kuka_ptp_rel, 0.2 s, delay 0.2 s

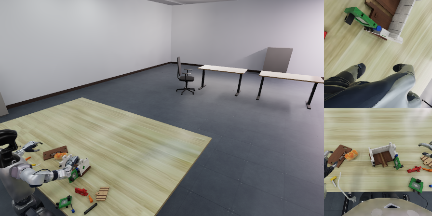R joints -69 -107 98 -19 -26 -10 -48, 282 -197 225, 49 34 -80, 56 58 59, 40, tips -2 70 136, 0 124 134, -11 81 87, -26 81 86, -39 85 77. L joints 52 85 2 -41 6 26 62, 240 250 214, 76 -24 -60, 64 16 75, 43, tips 0 70 136, -1 127 135, 12 82 88, 27 82 88, 40 85 79. Camera -206 -1270 1109, 76 50 -41, 55 -84 0

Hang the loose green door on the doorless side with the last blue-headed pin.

R: PTP_REL {A1 1.83, A2 -1.75, A3 2.65, A4 -4.52, A5 5.62, A6 5.61, A7 -4.20}
R: GRIP(44.8)
L: GRIP(46.0)
